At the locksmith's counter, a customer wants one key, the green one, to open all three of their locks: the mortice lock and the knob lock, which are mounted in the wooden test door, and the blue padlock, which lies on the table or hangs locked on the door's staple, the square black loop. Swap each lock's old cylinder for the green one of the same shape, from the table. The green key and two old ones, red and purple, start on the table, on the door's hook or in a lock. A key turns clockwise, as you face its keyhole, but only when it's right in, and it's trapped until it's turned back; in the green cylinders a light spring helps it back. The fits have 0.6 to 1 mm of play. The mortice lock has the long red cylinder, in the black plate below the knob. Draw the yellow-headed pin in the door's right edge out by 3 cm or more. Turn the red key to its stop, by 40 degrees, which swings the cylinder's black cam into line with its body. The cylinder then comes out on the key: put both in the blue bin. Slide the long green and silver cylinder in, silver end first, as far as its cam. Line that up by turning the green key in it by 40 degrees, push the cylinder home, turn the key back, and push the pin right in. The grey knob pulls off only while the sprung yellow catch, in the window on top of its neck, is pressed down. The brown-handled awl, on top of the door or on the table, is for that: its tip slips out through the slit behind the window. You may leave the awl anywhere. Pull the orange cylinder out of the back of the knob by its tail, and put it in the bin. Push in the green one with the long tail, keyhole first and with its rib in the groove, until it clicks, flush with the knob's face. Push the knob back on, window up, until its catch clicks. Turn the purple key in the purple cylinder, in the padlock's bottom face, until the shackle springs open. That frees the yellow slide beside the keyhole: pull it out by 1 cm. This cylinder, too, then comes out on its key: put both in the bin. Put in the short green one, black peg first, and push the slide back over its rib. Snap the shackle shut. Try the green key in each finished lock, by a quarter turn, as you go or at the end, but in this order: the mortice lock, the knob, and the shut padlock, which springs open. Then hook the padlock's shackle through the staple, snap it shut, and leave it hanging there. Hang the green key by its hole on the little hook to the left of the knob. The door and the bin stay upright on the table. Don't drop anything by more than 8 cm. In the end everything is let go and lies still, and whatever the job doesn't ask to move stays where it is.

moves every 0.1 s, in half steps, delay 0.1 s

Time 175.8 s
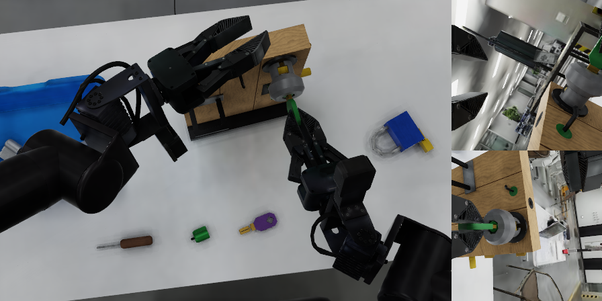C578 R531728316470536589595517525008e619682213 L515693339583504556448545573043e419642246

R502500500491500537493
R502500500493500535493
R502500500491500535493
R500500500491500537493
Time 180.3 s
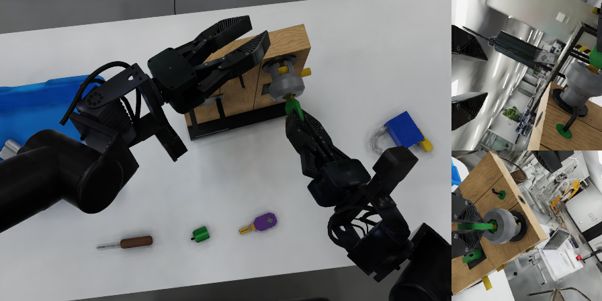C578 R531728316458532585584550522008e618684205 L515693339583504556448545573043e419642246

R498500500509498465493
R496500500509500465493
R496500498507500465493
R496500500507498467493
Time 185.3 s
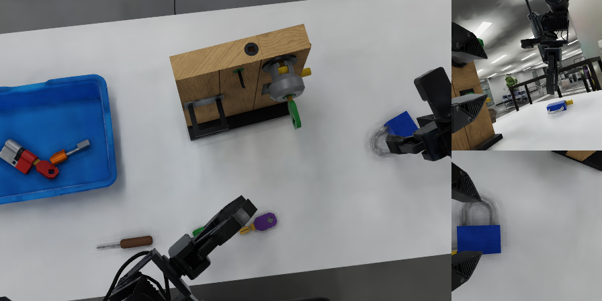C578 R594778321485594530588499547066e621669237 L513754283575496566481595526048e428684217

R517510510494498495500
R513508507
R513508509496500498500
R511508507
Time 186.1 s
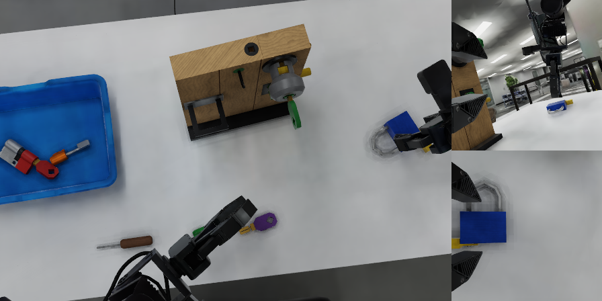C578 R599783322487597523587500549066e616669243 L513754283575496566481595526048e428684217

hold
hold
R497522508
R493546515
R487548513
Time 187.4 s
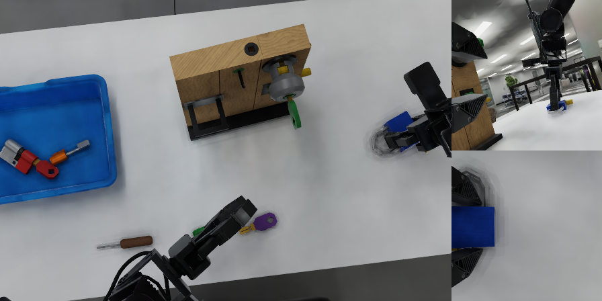C578 R597795326487597522587500549056e598673250 L513754283575496566481595526048e428684217

R500500502500498500460
R502500500500500500460
R502498500500500498460
R500472500 L513500515
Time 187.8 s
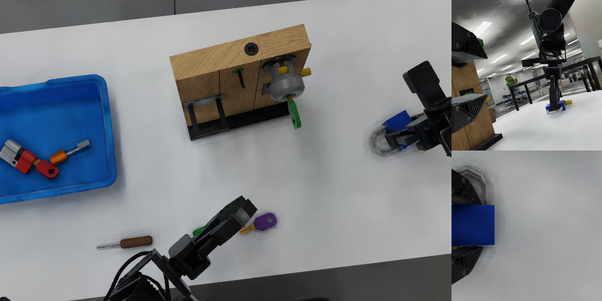C578 R597795326488597523587500549054e600673250 L513754283575496566481595526048e428684217

R500448500 L526500528502502498500
R488434499504506502490 L522498522
R471434491504510504490 L509496511
R473456489502506504490 L500500502
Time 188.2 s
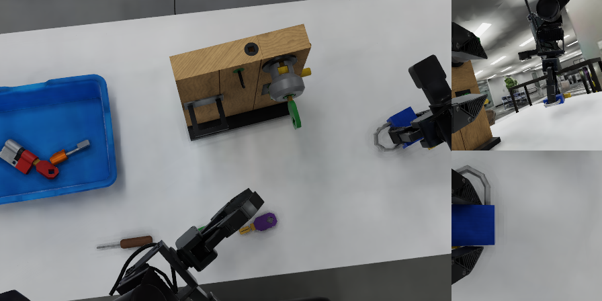C578 R595785325488596524589499546054e610671246 L517754286575495566482595527048e431685219

R463470489502512504490
R448476477504520504490
R432476474503522508490
R434478470503522508490
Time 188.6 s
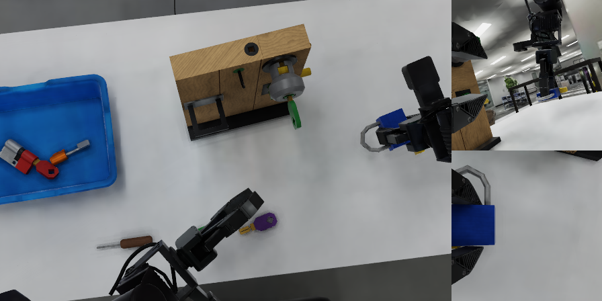C578 R587778322489596527594501535054e615672240 L517754286575495566482595527048e431685219

R434478470503524508490e490544451
R430478470503522508490e480548450
R428478469503524510490
R432476470503524508490
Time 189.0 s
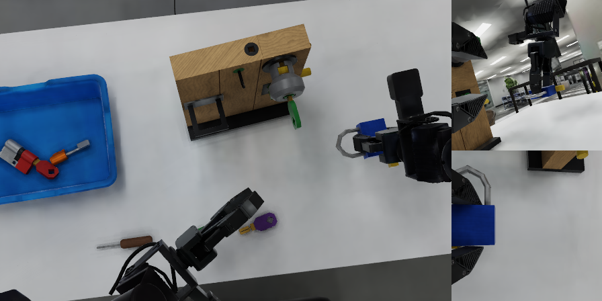C578 R574773316490594531598504519054e613680231 L517754286575495566482595527048e431685219

R432478472505522509490
R430478472505522511490
R430478470503524510490
R430476472505524511490
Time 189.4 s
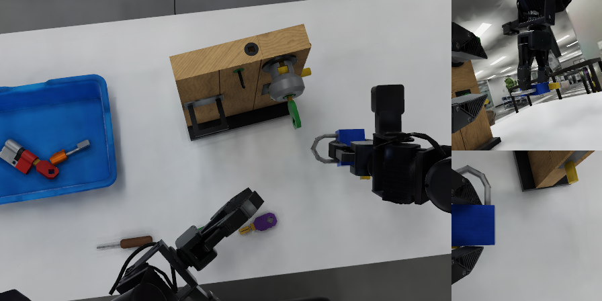C578 R562769311492593536600508502054e607687221 L517754287575495566482595527048e431685219

R430476472505522511490
R430476470505522511490
R430476472505522511490
R428476469505522511490
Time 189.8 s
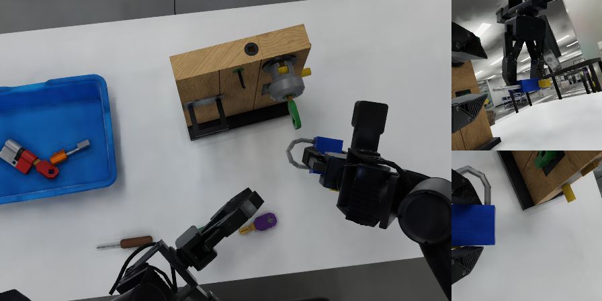C578 R549764306493591541598515485054e599693212 L517754286575495566482595527048e431685219

R430476470505522511490
R432478470505520511490
R454486480503512508490
R463488483501510506490e499500494
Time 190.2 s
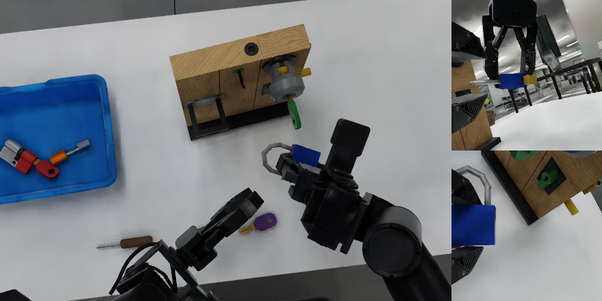C578 R537760301494589545593521471054e590697203 L517754286575495566482595527048e431685219

R469486487502512504490e504500500
R463486487504506504490
R469486491504506504490
R475490492502506504490
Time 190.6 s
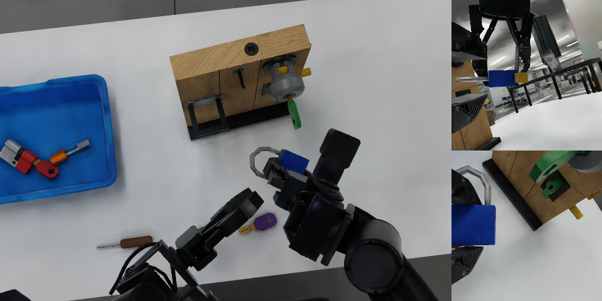C578 R531758298495588546590524465054e589697202 L517754286575495566482595527048e431685219

R478492494502504504490e505498507
R482490494502504502490e513498513
R486490497502504500490
R480490498
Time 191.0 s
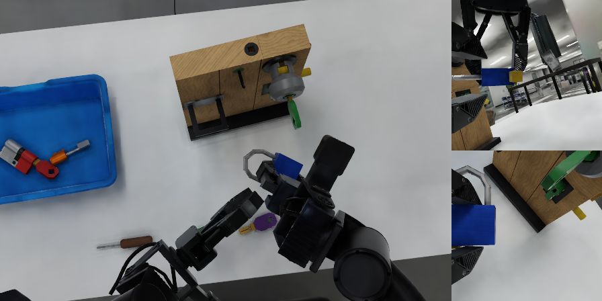C578 R528757296495588547588526461054e589697202 L517754286575495566482595527048e431685219

R482490498504504502490
R488492499e507498507
R492496497e511498511
R498496502
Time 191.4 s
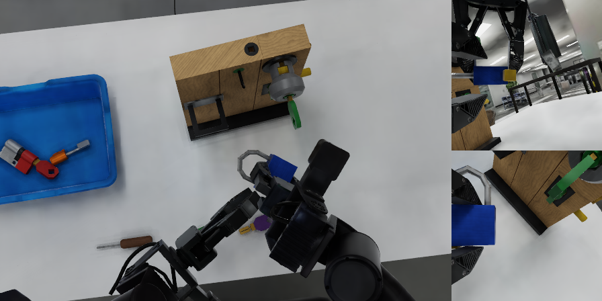C578 R526756295495588548587527459054e588697202 L517754286575495566482595527048e431685219

R498494504
R498496504
R498496502
R498496502
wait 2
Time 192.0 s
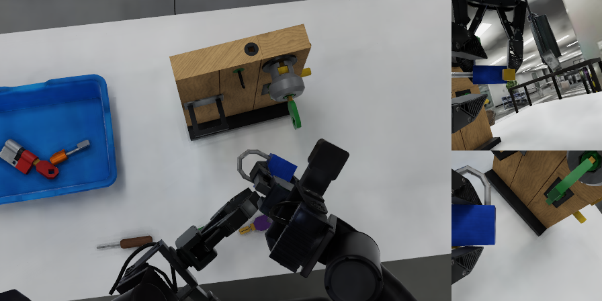C578 R525756296495587548587527459053e589697203 L517754286575495566482595527048e431685219

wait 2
L517498514498498502500
L533494529
L537490530498498500500
Re515496513 L530492529
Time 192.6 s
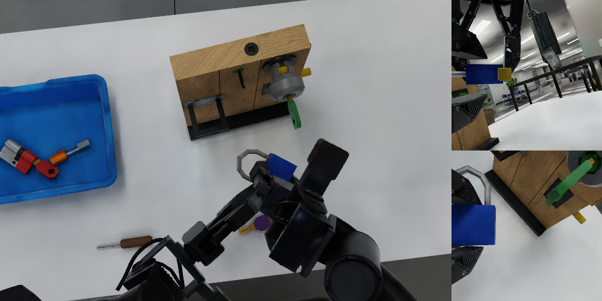C578 R525756296495587548587527460053e589697203 L521754290575497567481595526048e433685220

Re518496518 L522498522
L518498518
L509500509
L504500504
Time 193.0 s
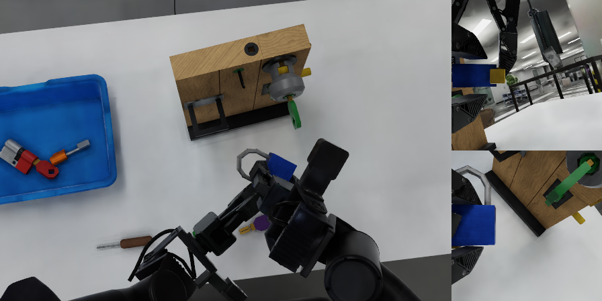C578 R525756296495587549587527460053e590697204 L525753293574497567481595525048e436685222

L500500504500498502460
L500500502500498502460
L500498500500500500461
L498502502500500500472
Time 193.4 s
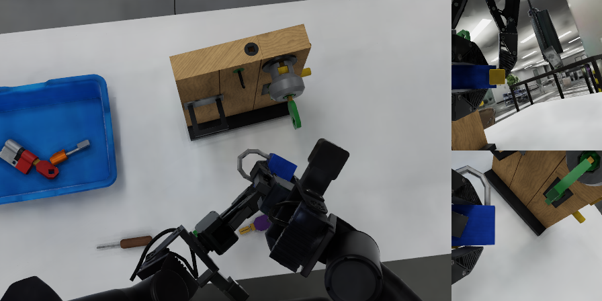C578 R526756296495587549587527459054e591697205 L525753294574497567481595525028e437685223

L498500502500500500472
L498502502500500502472
R500500500500500500515
R500500500500500500515
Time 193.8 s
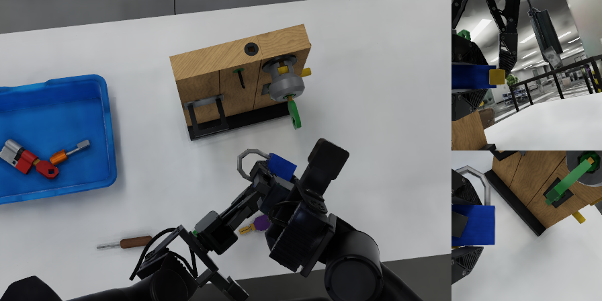C578 R525756296495587549587527459054e591697205 L525753294574497567481595525028e437685223

R500502500500500500513
R502504498500500500506 L502494500
L504494498
L502494498
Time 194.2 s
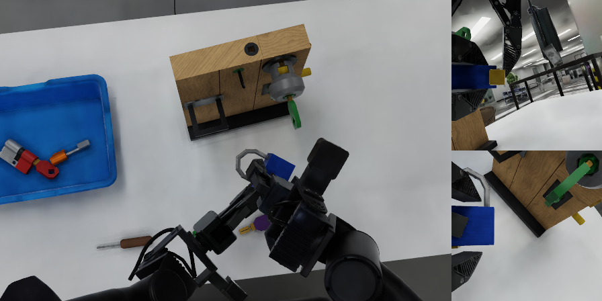C578 R525755296495587549587528460067e591697205 L525754294574499567480595525028e436685223

L502496498
hold
R503482488
R504460478
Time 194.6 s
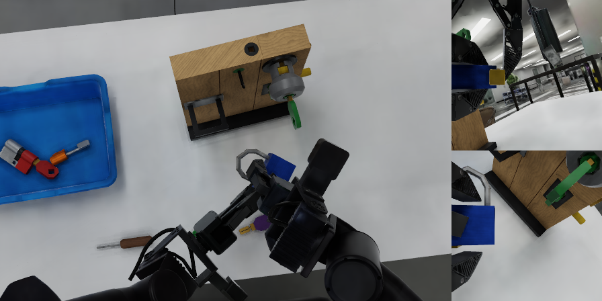C578 R525755296495587549587527460067e591697204 L525753294574498567480595525028e436685223

R500450474
R500452474
R500480482498486498500 L470500497
R499506492496472498500 L440500493
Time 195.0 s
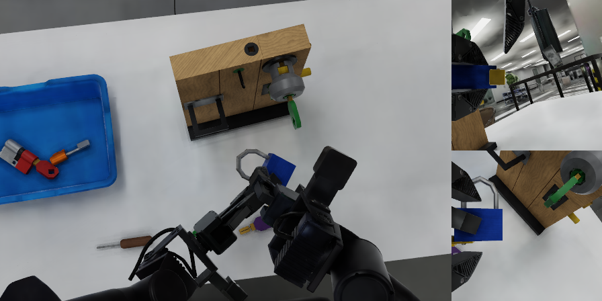C578 R526747290494587548588527461067e594696203 L524753293574498567480595525028e436685222

R506510503498476496500 L440504495
R516512505499478492500 L436504500
R508518499497472494500 L428500499
R506510503498478496500 L444502497498498500490
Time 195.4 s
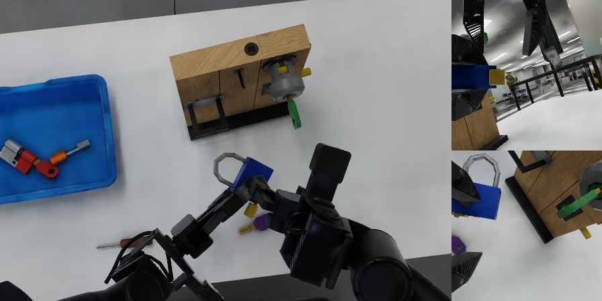C578 R525750289488589544595524478068e600694207 L513753292575497567480595525028e429682221

R504512500498474496500 L472502499
R498516496498464496500 L496500500
R508518501499462494500
R506518501499462494500
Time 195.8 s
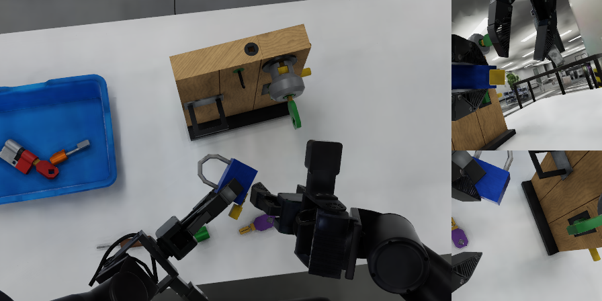C578 R526753288480590539598522499068e606690213 L507754291574498567480595525028e426681220

R506518503501464494500
R504518500500462496500
R504518498500462496492
R506518501501462494492
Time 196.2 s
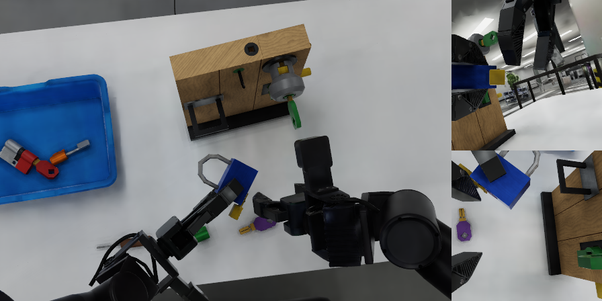C578 R526757286473591531595519526067e611686221 L508753291574498567480595524028e426681220

R504518500502462496489
R506518503502462498492
R506518499502462498491
R504518498504462498494
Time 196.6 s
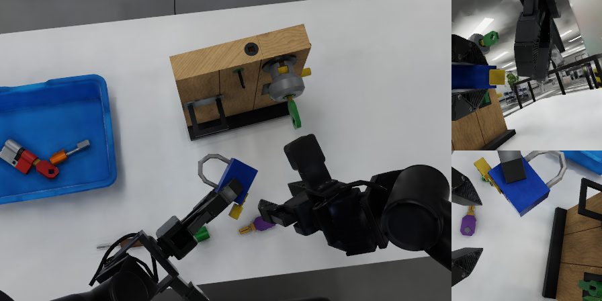C578 R526762285466591523584518552056e613681228 L507753292574498567480595524028e426681220

R504518496504462498494
R504518496502462498500
R504518496504462500500
R504518498506462501500
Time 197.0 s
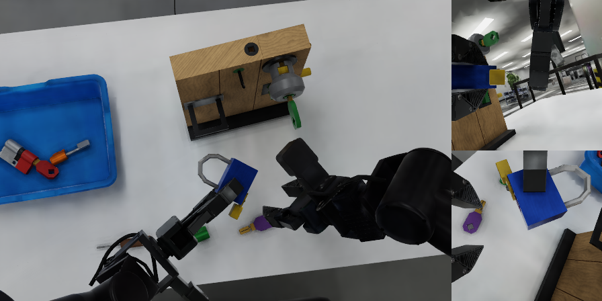C578 R526766284460590515566517573050e615677234 L507753292574498567480595524028e426681220

R507520495504462502500
R502518496504462502500
R506520497506464503500
R502520496508464505500
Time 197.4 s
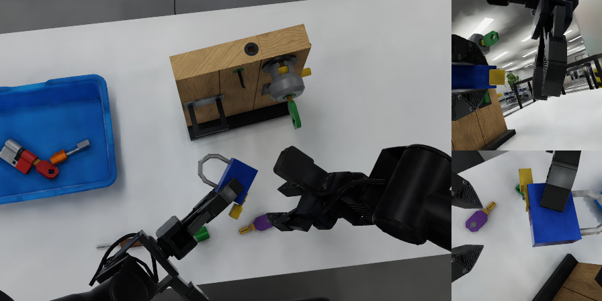C578 R526770282455589506542516589050e616672239 L507753292574498567480595524028e426681220

R507522495506464505500
R507522495506464505500
R506520499507464507500
R505520494507464507500
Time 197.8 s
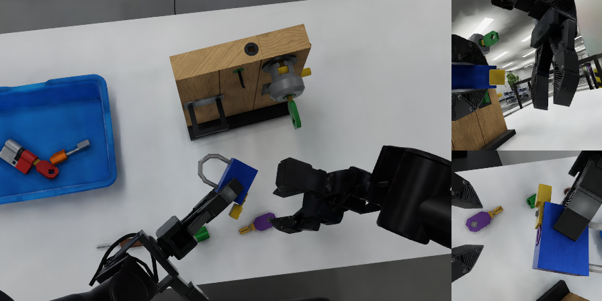C578 R527774281450587497515512598050e615670241 L507753292574498567480595524028e426681220

R502522496507464509500e488510501
R500522496507464509500e484514501
R502516496504482504500
R502512496504484504500
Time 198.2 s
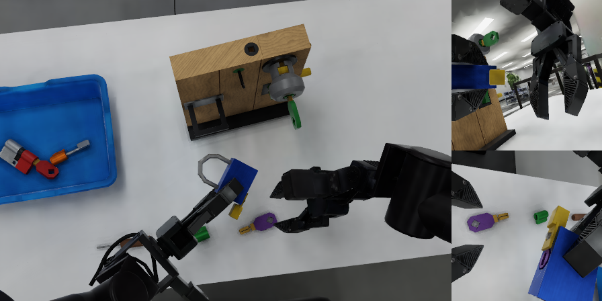C578 R527778280447584489490507599050e613672242 L507753292574498567480595524028e426681220

R499512494505478509500
R500514496505478507500
R502514500506478505500
R500514500505478507500
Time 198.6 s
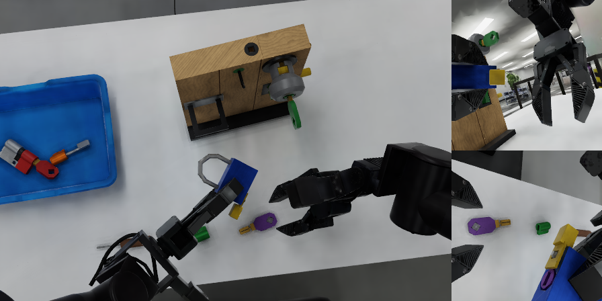C578 R528780279445582483475503597050e611673243 L507753292574498567480595524028e426681220

R500514500505478507500
R500510500502488502500
R498502504
R498498504
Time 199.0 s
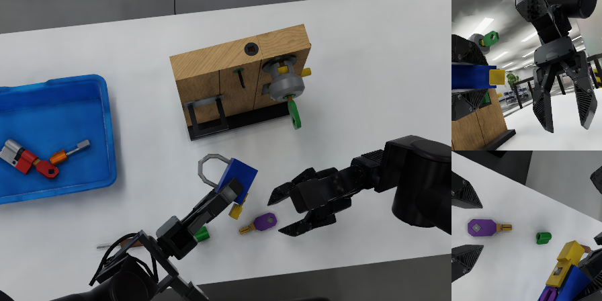C578 R528783278445580478464500593050e606675244 L507753292574498567480595524028e426681220

R498498504
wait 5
R488520495
R475540490500500502500
R469544483
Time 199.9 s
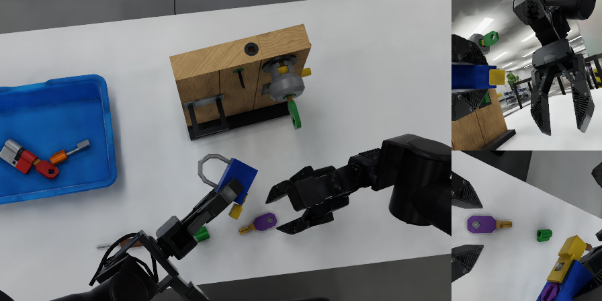C578 R526785279444580479464499593050e604676245 L507753292574498567480595524028e426681220

R477540484
R483530488
R487524489
R493514491
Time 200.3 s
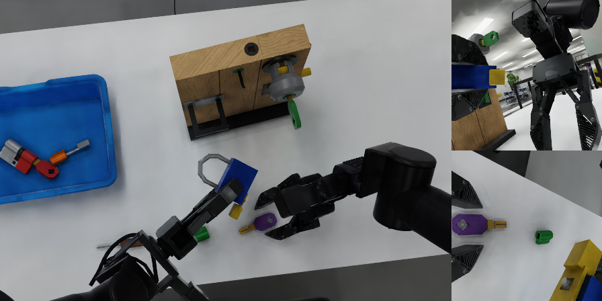C578 R521791277444580479464500593050e595680244 L507753292574498567480595524028e426681220

R499506494
R500502496500500502460
R500500496500500502460
R500500498500500500460
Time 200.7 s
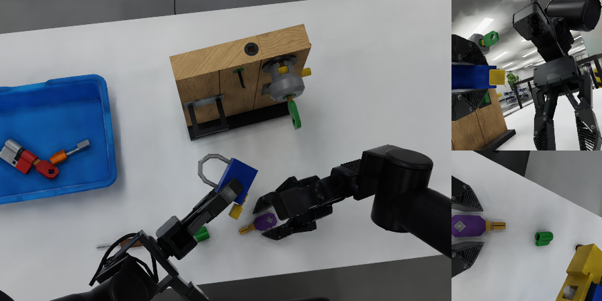C578 R521792276443580478464499593035e594681244 L507753292574498567480595524028e426681220

R500502500500500500472
R502502500500500500472
R502502500500500500472
R502486500 L477486484499490494490
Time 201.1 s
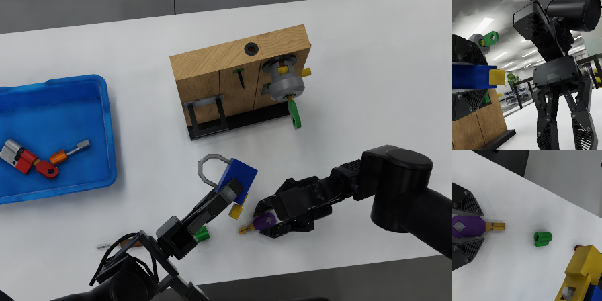C578 R520792276443579478463499593030e594681244 L507753292574498567480595524028e425681219

R502472500 L457472466497482490490
R498460502 L446472453495480488490
R494448503500502502490 L446472453495478488490
R492438503502504504490 L446472455495478488490
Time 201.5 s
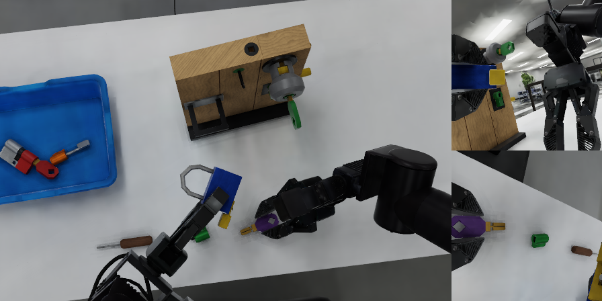C578 R521788275444580478464500593030e600678244 L499748286565494576484596521028e419680213

R492434503504504504490 L448472453495478486490
R486432501503510506490 L446470455497478486490
R480430498505516507490 L448470453497480488490
R483430492505518507490e553484469 L448472453495480488490
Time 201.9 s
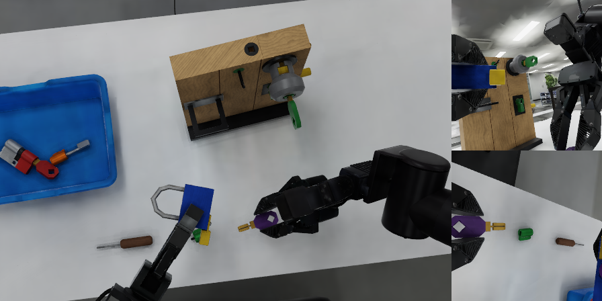C578 R520776275441579484471497596030e611673242 L489741278551489585491598518028e413678204

R479428484505518509490e551486465 L468484471497488492490
R479426486505520511490 L491498487
R481432486505518509490
R481432488505518507490
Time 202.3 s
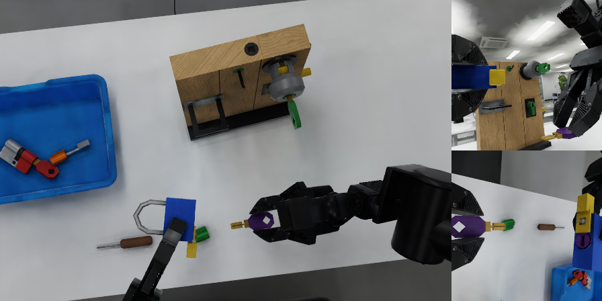C578 R516762274436577497485492599030e621669236 L483738273545488589494599516028e410677199

R479428486505518509490
R479432488505516509490
R483438488505518507490
R483442488505516507490
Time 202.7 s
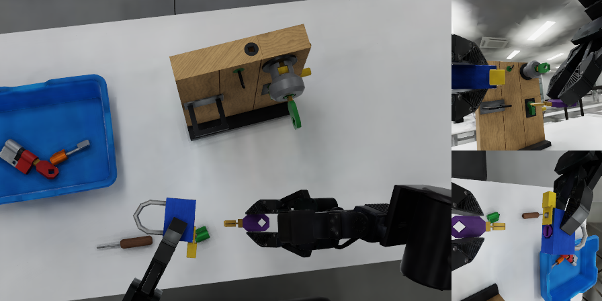C578 R513749272433574509500487599030e627666233 L483739273545488589494599516028e410677199

R485448487503512506490
R487458491501510506490
R490472495502506504490
R486486499
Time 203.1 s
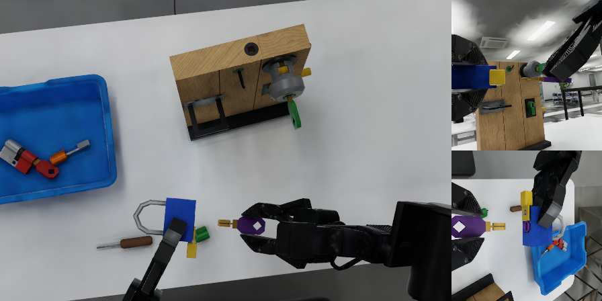C578 R511740270432571517509485598030e629665230 L483739273545488589495599516028e410677199

R480494500e488518499
R476492502e486520499
R478494500
R480494502
